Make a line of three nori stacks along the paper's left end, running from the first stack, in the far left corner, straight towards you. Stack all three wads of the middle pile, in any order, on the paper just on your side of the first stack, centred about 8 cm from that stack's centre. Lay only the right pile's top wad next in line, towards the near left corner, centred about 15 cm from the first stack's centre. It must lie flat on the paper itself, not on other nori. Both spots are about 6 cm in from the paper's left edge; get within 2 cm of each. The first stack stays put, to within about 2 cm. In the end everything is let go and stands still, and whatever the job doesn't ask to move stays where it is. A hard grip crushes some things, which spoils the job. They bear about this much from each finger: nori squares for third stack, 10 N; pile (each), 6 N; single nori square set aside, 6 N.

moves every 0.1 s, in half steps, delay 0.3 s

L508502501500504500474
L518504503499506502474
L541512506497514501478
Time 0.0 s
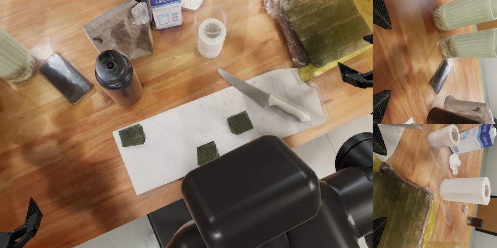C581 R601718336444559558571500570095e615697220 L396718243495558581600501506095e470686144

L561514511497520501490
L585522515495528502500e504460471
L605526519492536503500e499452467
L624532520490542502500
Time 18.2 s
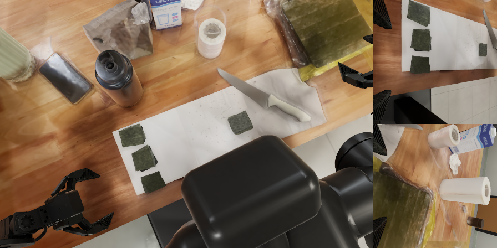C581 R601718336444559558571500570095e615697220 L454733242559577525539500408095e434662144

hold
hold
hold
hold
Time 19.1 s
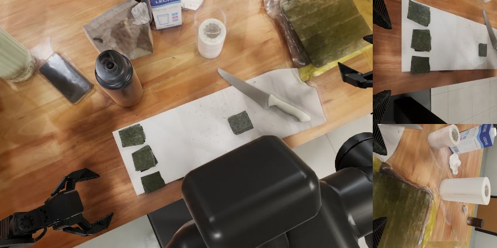C581 R601718336444559558571500570095e615697220 L453733242559577525539500408095e434662144

done
